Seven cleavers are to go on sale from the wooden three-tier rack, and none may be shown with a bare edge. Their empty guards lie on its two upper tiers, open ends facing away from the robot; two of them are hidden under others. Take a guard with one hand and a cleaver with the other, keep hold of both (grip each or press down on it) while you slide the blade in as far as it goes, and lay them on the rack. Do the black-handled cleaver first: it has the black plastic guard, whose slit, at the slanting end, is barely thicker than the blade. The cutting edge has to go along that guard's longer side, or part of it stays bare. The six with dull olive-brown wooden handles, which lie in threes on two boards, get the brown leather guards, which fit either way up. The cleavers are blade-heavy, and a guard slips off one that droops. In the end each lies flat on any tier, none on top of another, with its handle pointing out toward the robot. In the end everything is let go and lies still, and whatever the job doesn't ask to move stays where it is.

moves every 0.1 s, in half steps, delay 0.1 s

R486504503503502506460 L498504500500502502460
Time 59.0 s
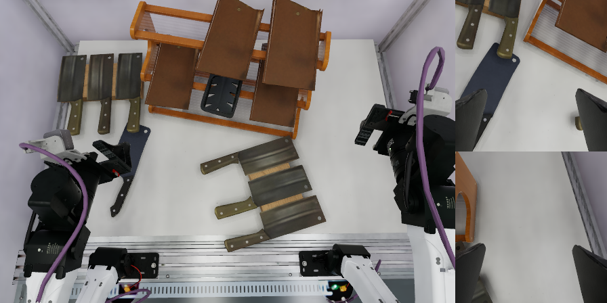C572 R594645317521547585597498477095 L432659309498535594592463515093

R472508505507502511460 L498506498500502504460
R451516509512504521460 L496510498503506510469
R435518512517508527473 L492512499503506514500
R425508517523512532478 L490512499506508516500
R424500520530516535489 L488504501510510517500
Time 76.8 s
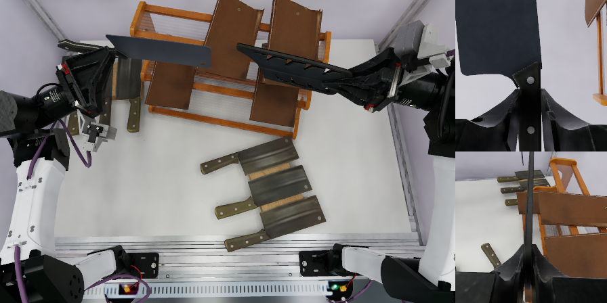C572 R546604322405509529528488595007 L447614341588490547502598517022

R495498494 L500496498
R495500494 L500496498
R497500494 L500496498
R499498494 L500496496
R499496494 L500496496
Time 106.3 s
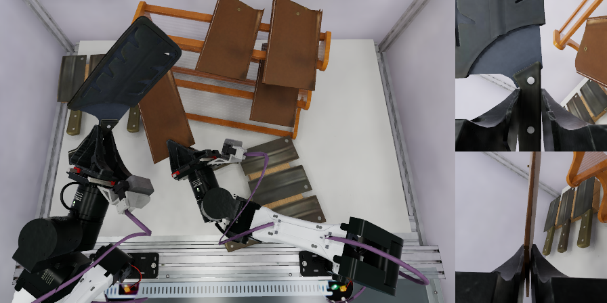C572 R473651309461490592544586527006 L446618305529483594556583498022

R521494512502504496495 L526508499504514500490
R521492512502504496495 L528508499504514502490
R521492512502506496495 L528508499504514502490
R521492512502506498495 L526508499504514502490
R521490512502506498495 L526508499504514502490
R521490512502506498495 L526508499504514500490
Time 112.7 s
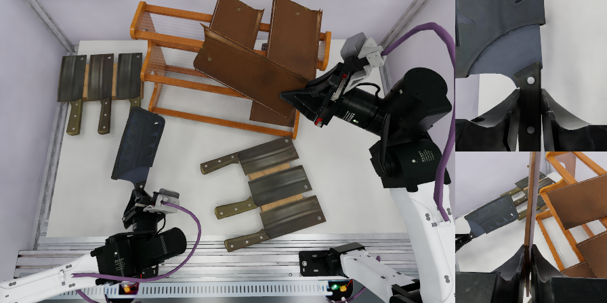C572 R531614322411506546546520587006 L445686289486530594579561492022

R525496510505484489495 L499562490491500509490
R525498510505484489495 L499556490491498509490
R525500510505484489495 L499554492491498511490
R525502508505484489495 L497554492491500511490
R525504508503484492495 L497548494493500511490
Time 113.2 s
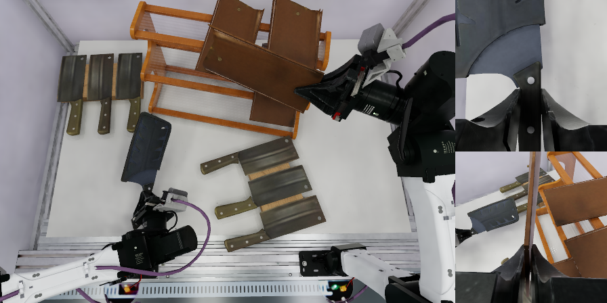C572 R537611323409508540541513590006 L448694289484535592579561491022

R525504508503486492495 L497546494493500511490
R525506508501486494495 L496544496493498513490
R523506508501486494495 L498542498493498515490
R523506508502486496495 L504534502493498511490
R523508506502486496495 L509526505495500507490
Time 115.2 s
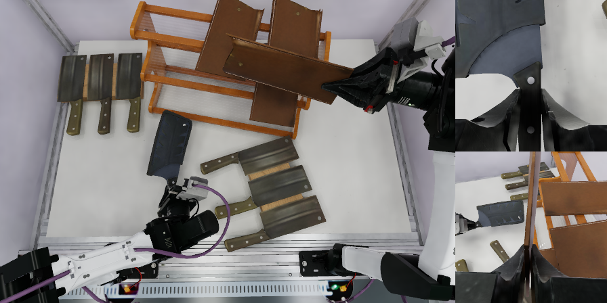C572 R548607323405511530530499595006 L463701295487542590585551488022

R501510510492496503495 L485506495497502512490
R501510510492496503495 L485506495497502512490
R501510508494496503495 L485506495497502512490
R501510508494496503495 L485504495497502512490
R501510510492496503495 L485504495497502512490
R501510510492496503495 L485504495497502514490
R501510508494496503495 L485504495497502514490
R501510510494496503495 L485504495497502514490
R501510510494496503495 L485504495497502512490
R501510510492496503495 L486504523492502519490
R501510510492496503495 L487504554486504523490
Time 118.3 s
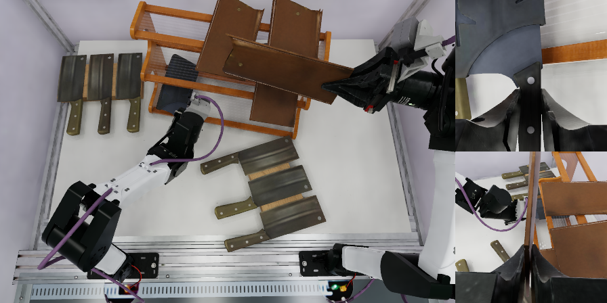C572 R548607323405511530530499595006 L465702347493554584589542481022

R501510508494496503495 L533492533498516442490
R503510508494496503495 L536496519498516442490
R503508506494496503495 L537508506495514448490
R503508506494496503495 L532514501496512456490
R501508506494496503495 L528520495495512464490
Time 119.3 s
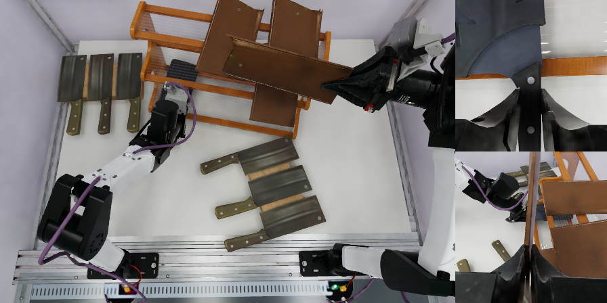C572 R548608324405511529529501596006 L465708351514561578598505479022

R500506504 L514520483493504489490
R500506504 L512526479489502489490
R500504504 L512524479491504491490
R500504504 L512520483493506491490
R500504504 L513516485495506492490
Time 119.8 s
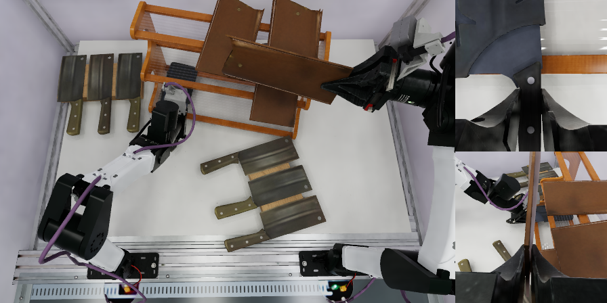C572 R548608324405511528528502596006 L465709350513562577598502482022

L513516485495508494490
L513516485495508494490
L513516485495508494490
L513516485495508494490
L513516485495508494490
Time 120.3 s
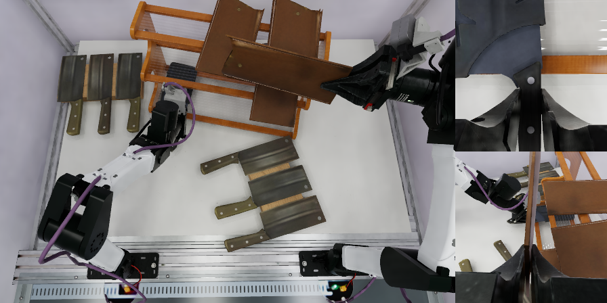C572 R548609324404511527528503596006 L465709350513562577598501482022

L513516485495508494490
L513516485495508494490
L513516485495508494490
L511516485495508494490
L511516485496506496490
L511516485494506497490
L509516485494506499490
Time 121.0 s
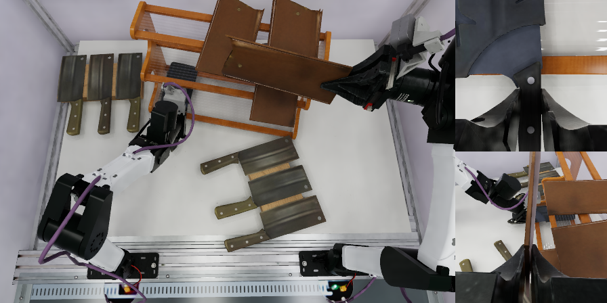C572 R548609325404511527528503596006 L465709350514562577598500481022

L508516483494506499490
L507512487496504498523
L503508492498502500523
L501504492498502500521
L495502488496500502500
L493488473494500503500
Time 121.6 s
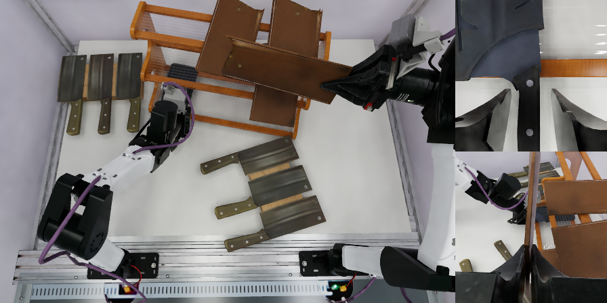C572 R548609325404511527528503596006 L465709351515560578598500481043

L492474461494500503500
L490450441494500503500
L487434425494500503500
L483430409492500503500
L482438397490500505500
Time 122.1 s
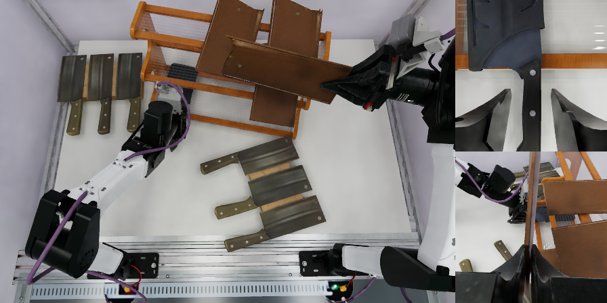C572 R548609325404511527528503596006 L464699347516558580598499482043

L483458385487500507500
L478474378483500508500
L489490387483506510517
L500500398485514510517
L520512416487524509512
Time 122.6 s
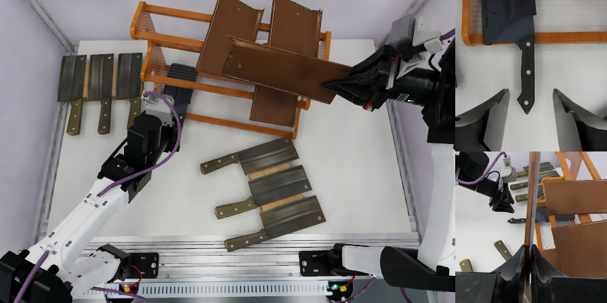C572 R548609325404511527528503596006 L463683332518555581598498480053

L533520426491534511500
L550524441493544511500
L563524448497552510500
L576520458503556508500
L583518468507560507500
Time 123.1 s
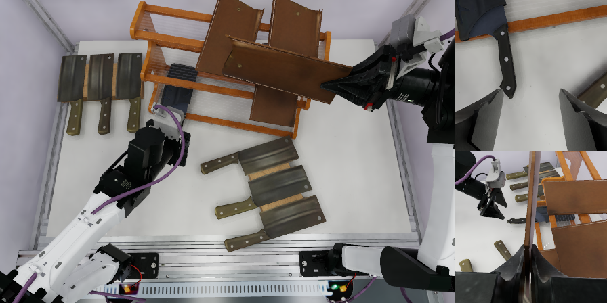C572 R548609325404511527528503596006 L470682323532555577593499462059

L590516477511562505500
L595520485511562505500
L599528488510564503500
L601526488512564503500
L600522490514564501500
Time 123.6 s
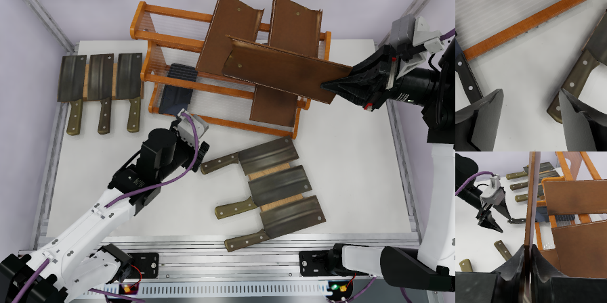C572 R548609325404511527528503596006 L487686322556551565574503433059

L600516490516564498500
L594514493516562498500
L592510495516560496500
L582510496514552497500
L570512493512546497500
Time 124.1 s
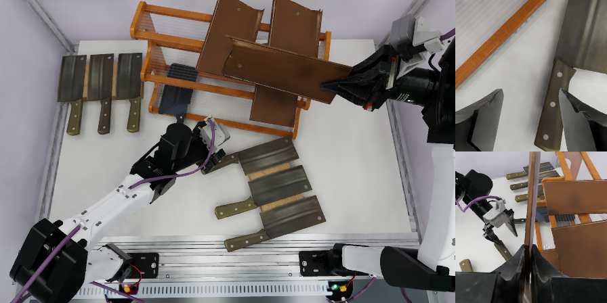C572 R548609325404511527528503596006 L501693323573549547551506414059

L551510489508536499500
L537512486504526500500
L527510487502518502500
L523512488500514502500
L521516488496512502500
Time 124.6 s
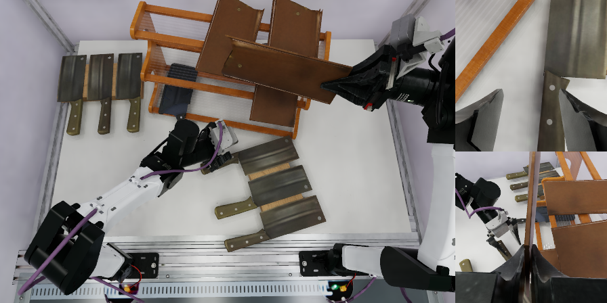C572 R548609325404511527528503596006 L505696323577548541543508410059

L519518488496512502500
L517518488496512502500
L517516488496512502500
L517514488496512502500
L515508488496510502500
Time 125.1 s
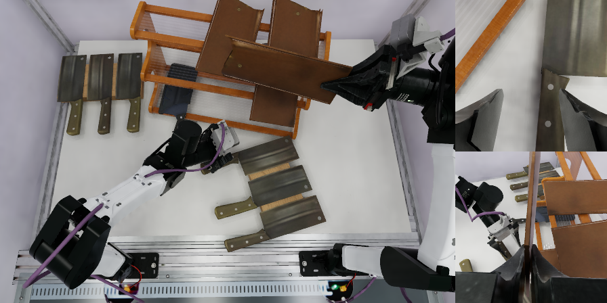C572 R548609325404511527528503596006 L505700323577550539542506409059

L515504488498510502500
L515498488500510500500
L515498488500510500500
L515498488500510500500
L515498488500510502500
L515500488498510502500
L513500489498508502500
L511502489498508502500
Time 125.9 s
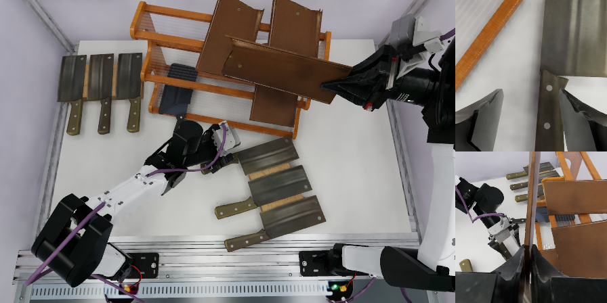C572 R548609325404511527528503596006 L506700323578550538541507409059

L509506487496508502500
L507506487496508502500
L507506487496508502500
L507506487496506502500
L507506489496506502500
L507506489496506502500
L507506489496506502500
L507506489496506502500
L507506489496506502500
L508536483491508507500
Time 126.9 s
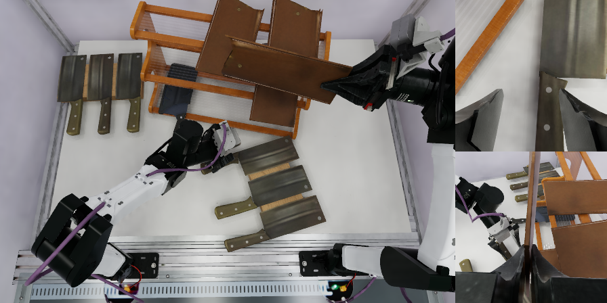C572 R548609325404511527528503596006 L506700322578550537539507408059

R502500500 L508566477483508512500
L505586473479506514500
R504500502 L501592472477504516500
R504500502500502500495 L498570478483504512500
R504500502 L494552482487502509500
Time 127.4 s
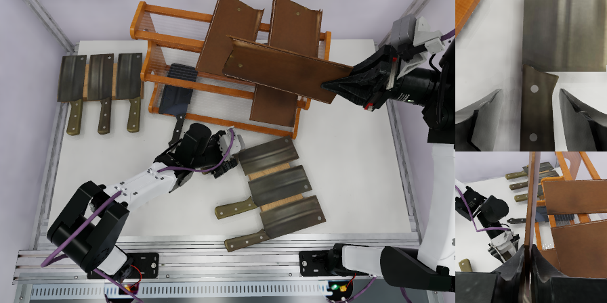C572 R548609325405511528528503596006 L508712319576558529536500407059

R504500502 L493538489491500507495
R504500502 L493530491492500505495
R504500502 L493526491494500505487
R504500502500502500495 L493526491492500505490
R506500501 L489526489493500507460
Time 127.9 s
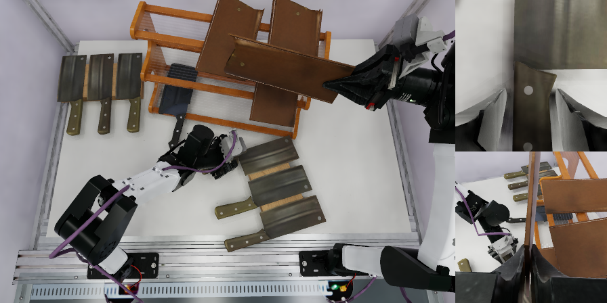C572 R549609325405511529529502596006 L508715318575560527535498406050

R506500503 L489526489493498507460
R506502503498502500495 L487526487493498507462
R506500501 L485526489493498509471
R504502504498502500495 L489514493496498504471
R506502503 L494502497498498502471
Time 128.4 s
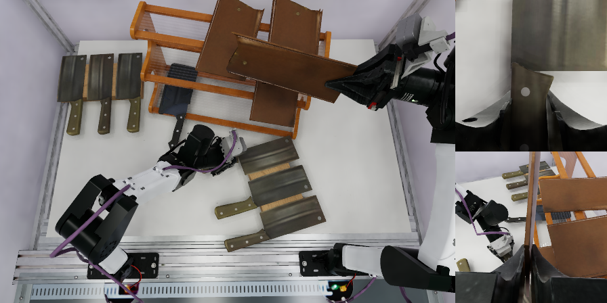C572 R550609325405511530530502595006 L509715318576560526534498406029

R504504504 L498474502504498496490
R506504503 L503444508511500491490
R504504504498502500495 L505418512515500485490
R504504504 L503390514520500480490
R504502504 L504362518526500473490
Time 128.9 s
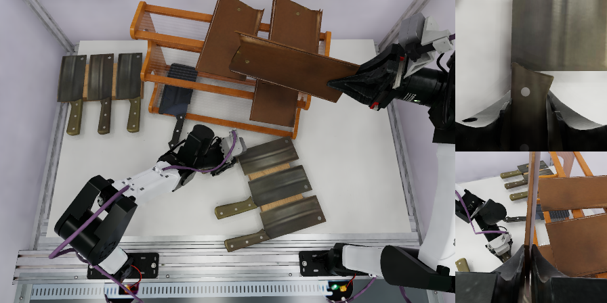C572 R551609325406511531531502595006 L508715318576560526534497406029

R504502504 L508364519525500471490
R507502505498502500495 L503358514525502471490
R505502506 L493362509521502472490
R505504506 L489376507518502476490
R505504506498502500495 L471396491523506484490
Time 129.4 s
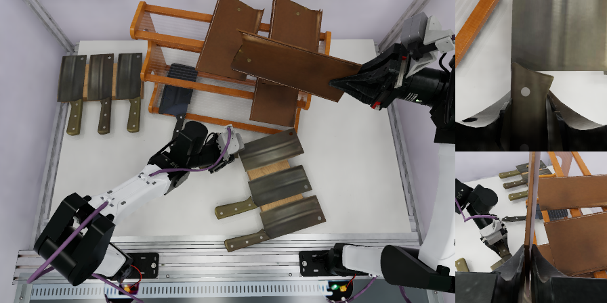C572 R552608326406511532532502595006 L508700318580552530534502406029

R507504505 L455418474525512491490
R507504505 L436436458532518499490
R507504505498502500495 L421450447537520504490
R504504504 L431460456532520503490
R504504504 L435450470536518502490
